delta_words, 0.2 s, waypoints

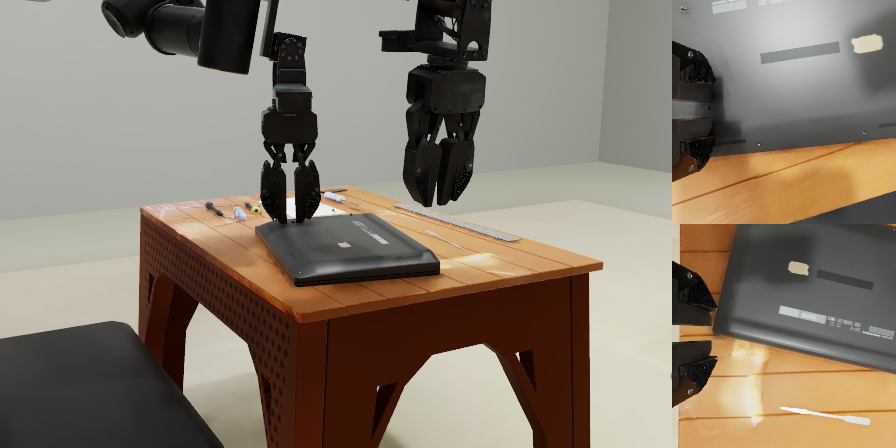R 126 182 974, -6 99 12, 88 0 47, 13. L -70 244 1157, 0 100 0, -99 0 -14, 14. Camera 284, 0 22 98, 100 1 0

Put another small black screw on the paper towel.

R right 0 open 1 L left 1 up 2 tipaway 0 open 1
